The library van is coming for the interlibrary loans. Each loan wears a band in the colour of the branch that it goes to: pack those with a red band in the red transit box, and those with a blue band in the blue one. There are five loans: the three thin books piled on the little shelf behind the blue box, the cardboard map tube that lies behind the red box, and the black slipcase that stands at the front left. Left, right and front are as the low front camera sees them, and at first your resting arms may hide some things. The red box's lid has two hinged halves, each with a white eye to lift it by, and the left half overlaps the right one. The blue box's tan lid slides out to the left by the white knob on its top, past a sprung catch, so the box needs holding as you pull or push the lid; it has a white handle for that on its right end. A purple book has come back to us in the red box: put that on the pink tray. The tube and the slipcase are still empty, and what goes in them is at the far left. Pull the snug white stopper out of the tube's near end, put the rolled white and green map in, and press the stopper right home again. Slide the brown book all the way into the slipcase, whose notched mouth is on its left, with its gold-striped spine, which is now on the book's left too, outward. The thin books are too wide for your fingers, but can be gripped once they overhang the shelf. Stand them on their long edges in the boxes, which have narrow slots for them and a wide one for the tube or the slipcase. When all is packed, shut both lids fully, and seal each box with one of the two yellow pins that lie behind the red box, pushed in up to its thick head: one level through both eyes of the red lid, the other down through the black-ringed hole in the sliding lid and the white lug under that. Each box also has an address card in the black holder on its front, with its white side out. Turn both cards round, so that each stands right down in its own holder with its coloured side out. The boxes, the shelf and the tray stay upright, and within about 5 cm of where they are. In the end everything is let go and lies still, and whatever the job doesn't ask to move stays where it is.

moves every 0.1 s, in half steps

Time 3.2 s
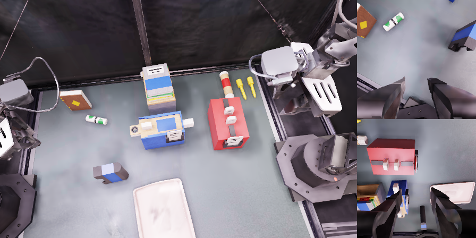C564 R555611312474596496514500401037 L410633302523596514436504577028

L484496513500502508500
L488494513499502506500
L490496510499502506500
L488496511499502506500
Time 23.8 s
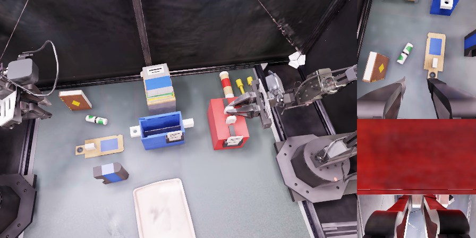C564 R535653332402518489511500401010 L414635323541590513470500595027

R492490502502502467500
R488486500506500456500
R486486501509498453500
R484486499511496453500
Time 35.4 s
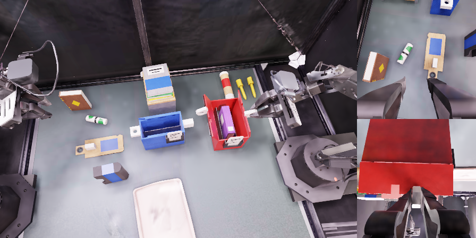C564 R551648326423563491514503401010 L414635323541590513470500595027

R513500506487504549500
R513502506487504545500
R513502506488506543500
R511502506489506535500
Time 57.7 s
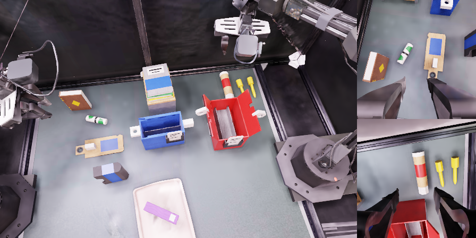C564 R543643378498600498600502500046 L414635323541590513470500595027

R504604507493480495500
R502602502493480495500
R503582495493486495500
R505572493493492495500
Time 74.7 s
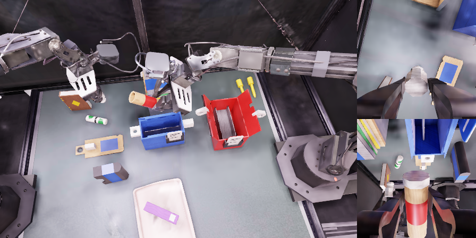C564 R482635327429570489515500401029 L439647342512599501454505589028

L480534533494488522490
L481542528495492517490
L483554528497492517490
L483564528497490517490
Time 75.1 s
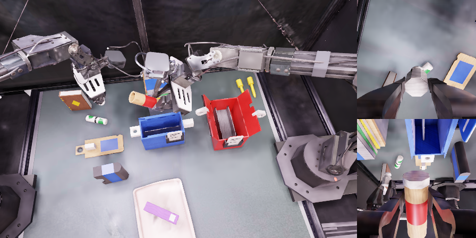C564 R482635327429570489515500401029 L436657345499600496449503586028

L488564523500494510490
L495556517
L496548513
L495542507
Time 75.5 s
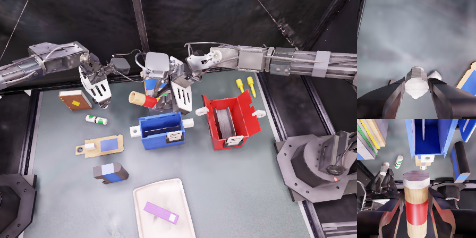C564 R482635327429570489515500401029 L435668348495600496447501585028

L493536504
L493528504
L493522504
L493518504
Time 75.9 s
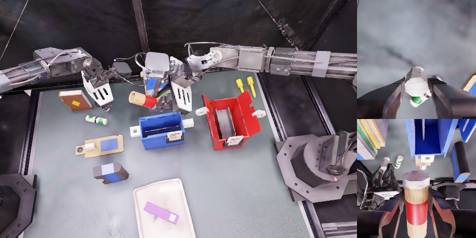C564 R482635327429570489515500401029 L435672348495600496447501585028

L493520504
L493518505
L493518504
L491514504
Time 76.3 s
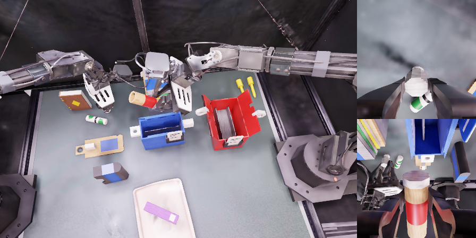C564 R482635327429570489515500401029 L435675348495600496447501585028

L493510504
L493504504
L493502504
L493502504
L493502504
L493502504
L493502504
L495502503
L495502503
L495502503
L495502503
L495502503
L495502503
L495502503
L495502503
L495502503
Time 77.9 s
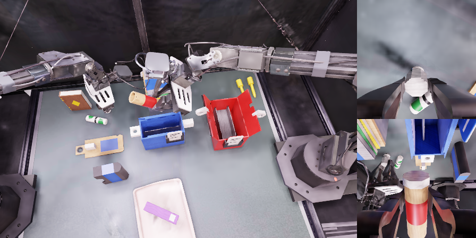C564 R482635327429570489515500401029 L435676348495600496447501585028

L495502503498498500518
L495502503498498500518
L498500500500500500512
L507498495
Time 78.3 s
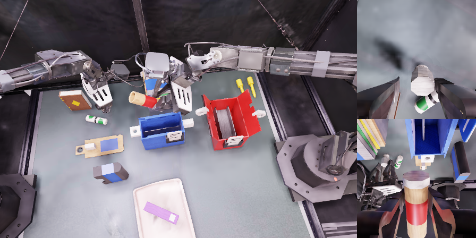C564 R482635327429570489515500401029 L433677349494600495445501583044

L511496494
L511496494
L509496496
L503458493500506502500
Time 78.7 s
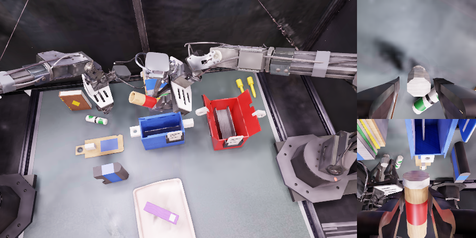C564 R482635327429570489515500401029 L434677348494600495446501584044

L498418490503510504500
L491424484509524504500
L489450478513538504500
L483480467512544508500
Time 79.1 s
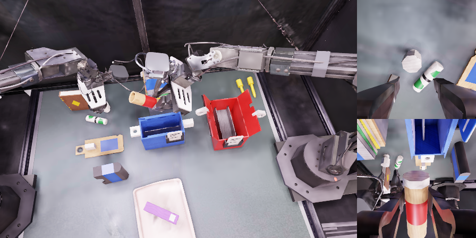C564 R482635327429570489515500401029 L432667344489599500460496592044

L480492463512544510500
L478494463512544510500
L479496465512542510500
L484496479507528507500
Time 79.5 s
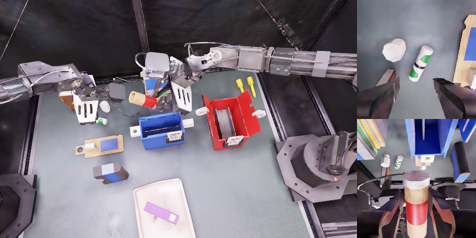C564 R482635327429570489515500401029 L428667337484598509486488598044

L486506493505516503492
L484514503504510501492
L485516505502508502495
L485514507502506502500
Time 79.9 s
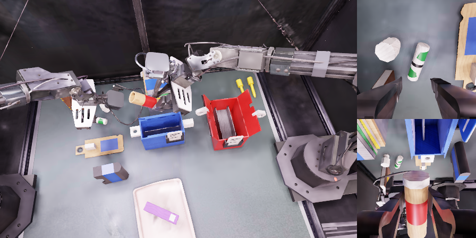C564 R482635327429570489515500401029 L427669337484598512493486599037

L485514507502504502500
L485514507502504502500
L485514507502504502500
L485514507500504502500
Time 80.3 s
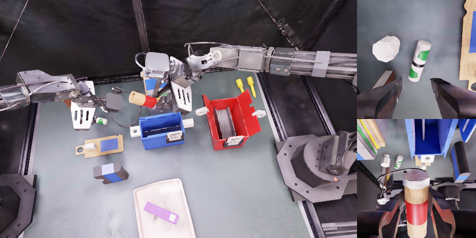C564 R482635327429570489515500401029 L426671337484598514496485599037

L487510507
L491508504
L493506504
L493506504
L493506504
L494506501
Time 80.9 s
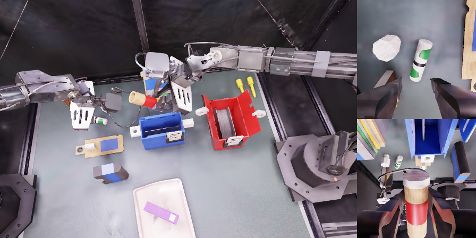C564 R482635327429570489515500401029 L425672338484598515497485599037

L494506501
L496506501
L498504500
hold
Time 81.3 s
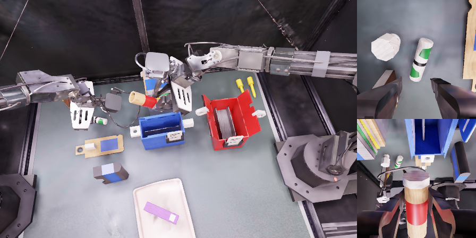C564 R482635327429570489515500401029 L424673338483598514497485599037

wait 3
L496512503
L495524503
L493528505
L495518503
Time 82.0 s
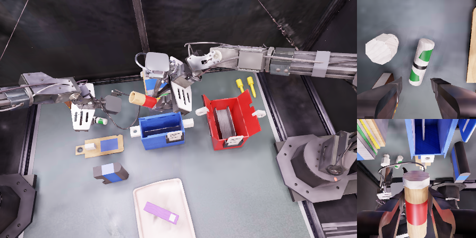C564 R482635327429570489515500401029 L423676338483598514498485599037

L496514503
L498514502
L498514502
L496516503
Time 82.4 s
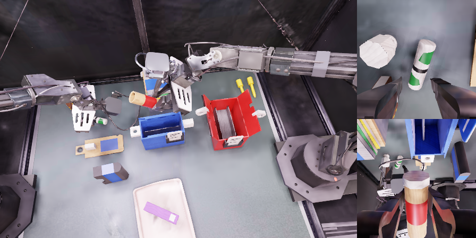C564 R482635327429570489515500401029 L423679339483598514498485599037

L496516503
L495514503
L498508502
hold
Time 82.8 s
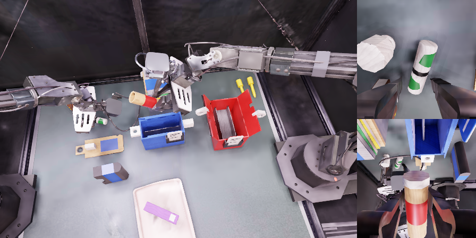C564 R482635327429570489515500401029 L422681339483598514498485599037

hold
hold
hold
L500498500502500500473
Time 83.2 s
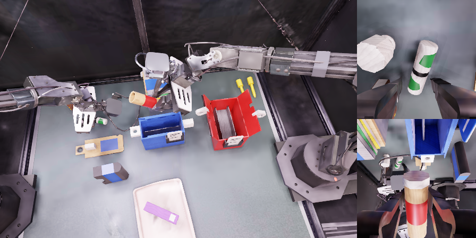C564 R482635327429570489515500401029 L422681339483598514498485599031

L500498500502500500473
L500498500500500500484
L500498502500500500491
L500498500500500500491
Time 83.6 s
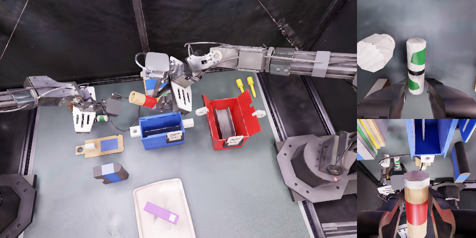C564 R482635327429570489515500401029 L422681339483597514498485599020

L502498500500502500491
L502494491500490500490
L504492479500478500490
L507492482500482500490
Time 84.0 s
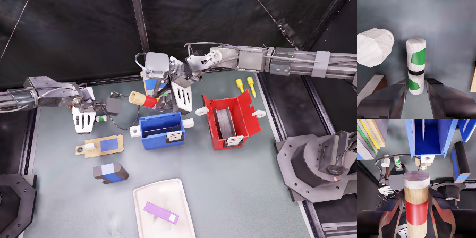C564 R482635327429570489515500401029 L421681338481597513491485598020

L511494482500484498490
L511494482502482498490
L511494482502482500490
L510494480502484500490
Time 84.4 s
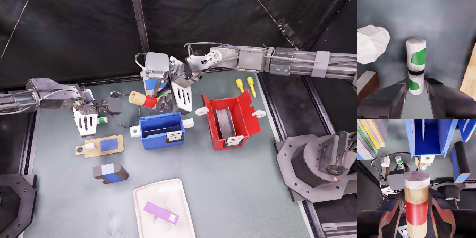C564 R482635327429570489515500401029 L422681335480597510479485597020

L508496480500486500490
L509498482500486498490
L507498482500486498490
L506498489502492500490
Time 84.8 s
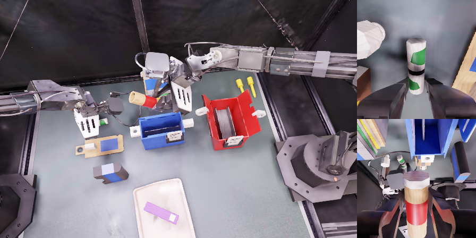C564 R482635327429570489515500401029 L423681332479597508469486594020

L505498493
L505498495
L503498495
L503498495
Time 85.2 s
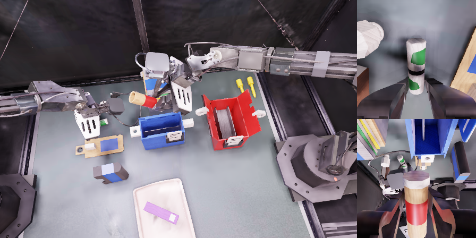C564 R482635327429570489515500401029 L423681332479597508468485594020

L501498496
L502496498
hold
hold
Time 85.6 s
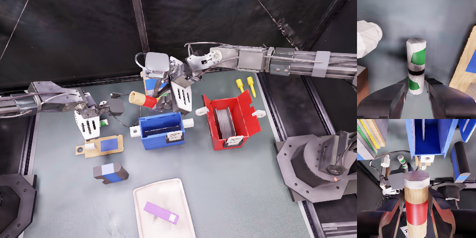C564 R482635327429570489515500401029 L424681331479597509469485594020

hold
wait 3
L500500500500500498524
L500502500500500500524
L500502500500502500516
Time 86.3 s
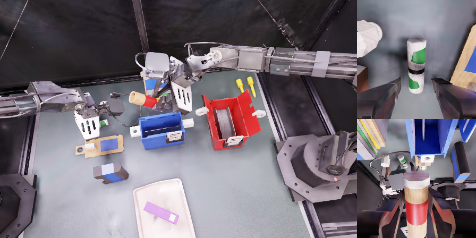C564 R482635327429570489515500401029 L424681331479597509468485594040

hold
hold
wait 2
L500484500502502489500
L500466500504502477500
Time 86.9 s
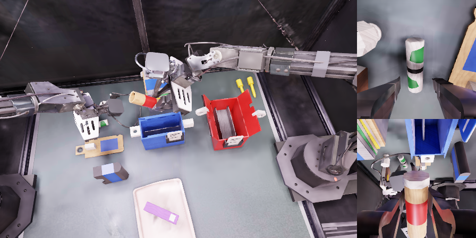C564 R482635327429570489515499401029 L424681331481598509469485594042

L501466504506502466500
L497478507506498460500
L497490505508498458500
L499492504508498458500
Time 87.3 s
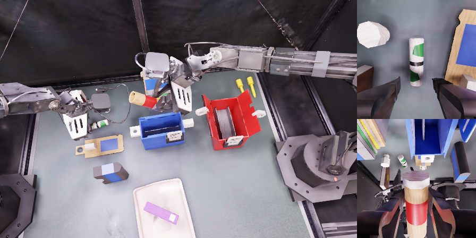C564 R482635327429570489515499401029 L424676331507599514469489594042

L499492506508498458500
L499490506508498458500
L499492504508496458500
L497492505508496458500
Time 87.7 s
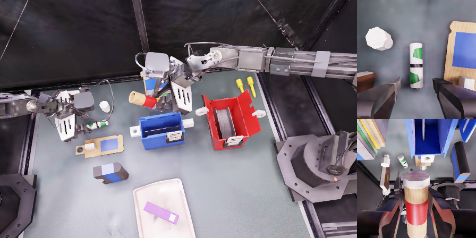C564 R482635327429570489515499401029 L425674331532593519471491595042

L497492507506494458500
L497492507504492456500
L497492505502490457500
L497490507502490457500
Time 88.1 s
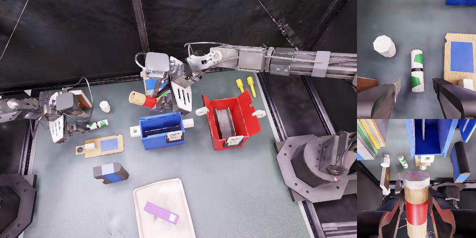C564 R482635327429570489515499401029 L425672331555581523472492596042

L499490504501492455500
L499492504501494455500
L498506502498494460500
L498514502497494464500
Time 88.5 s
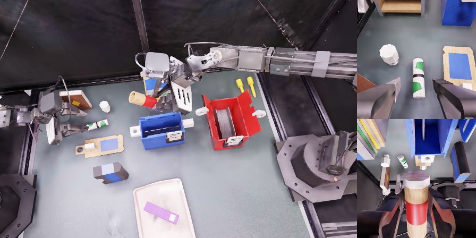C564 R482635327429570489515499401029 L425670332571566525471495596042

L500516500497494472500
L500512498495496483500
L500508500495496493500
L498508498495498497500
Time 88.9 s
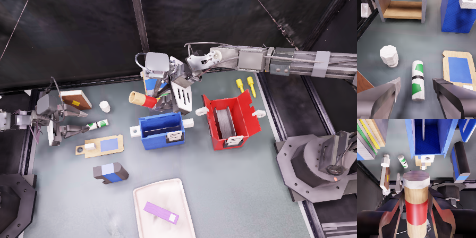C564 R482635327429570489515499401029 L425671332577558526469498595042

L498508498
L498508498
L498506498
hold
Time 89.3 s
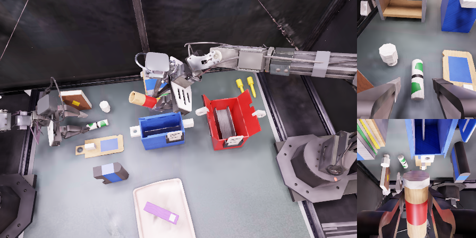C564 R482635327429570489515499401029 L425672332578557526469500595042

hold
hold
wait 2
L500512502
L500522502
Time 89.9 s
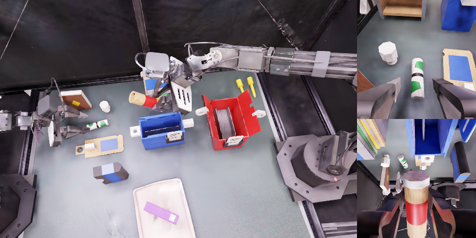C564 R482635327429570489515499401029 L425673332578557525469500595042

L500526502
L502516502
L500514502
L500514502
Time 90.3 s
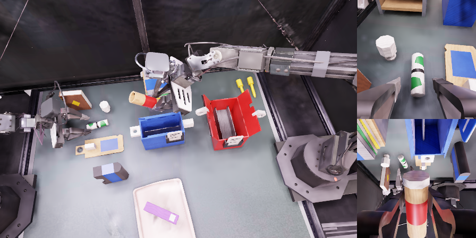C564 R482635327429570489515499401029 L425677332578558525469500595042

L502516502
L502516502
L502514502
L502510502
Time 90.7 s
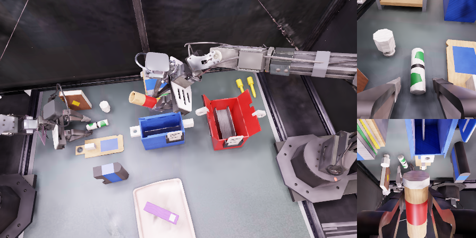C564 R482635327429570489515499401029 L425680332578558526469500595042

L503504504
hold
hold
hold
hold
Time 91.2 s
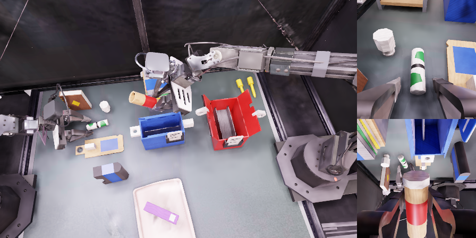C564 R482635327429570489515499401029 L425680332578557526468501595042

L500500502502500500468
L500500502502500500468
L501500504502500500480
L500500500500500500493
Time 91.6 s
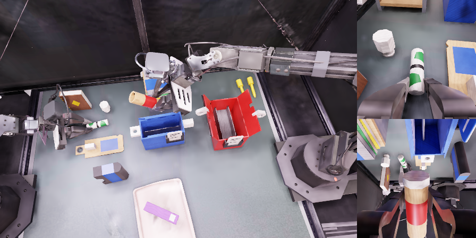C564 R482635327429570489515499401029 L425680332578557526469500595018

L500500500500498500493
L500500500500498500493
L500452500
L500404498
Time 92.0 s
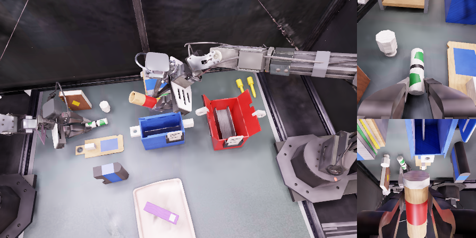C564 R482635327429570489515499401029 L424676332577558526467502594018

L512370498502504508490
L525364493503508516490
L542364488503514528490
L552368484501516536490
